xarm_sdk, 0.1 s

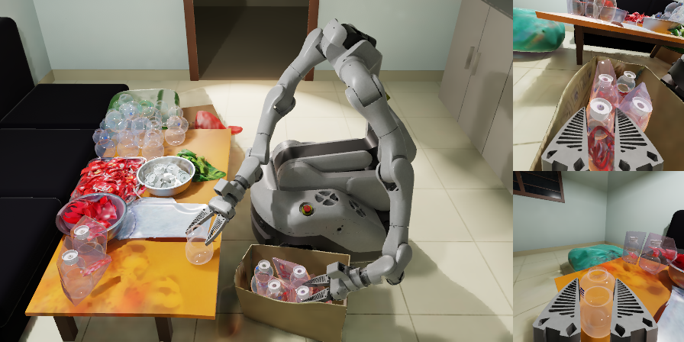R 566 398 405, 63 70 -32, 74 -67 0, 80. L 188 478 162, 74 -29 -60, -25 -96 16, 63. Camera 482 1571 1470, -8 -82 -56, -99 10 0
right.set_servo_cartesian([565.5, 397.6, 404.8, -179.5, -71.2, 47.6])
right.set_gripper_position(565)
left.set_servo_cartesian([188.2, 477.9, 161.7, 165.4, -51.6, -3.0])
left.set_gripper_position(443)

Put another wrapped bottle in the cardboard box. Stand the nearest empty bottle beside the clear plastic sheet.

right.set_servo_cartesian([563.8, 396.9, 401.7, -179.3, -70.8, 47.4])
right.set_gripper_position(517)
left.set_gripper_position(401)
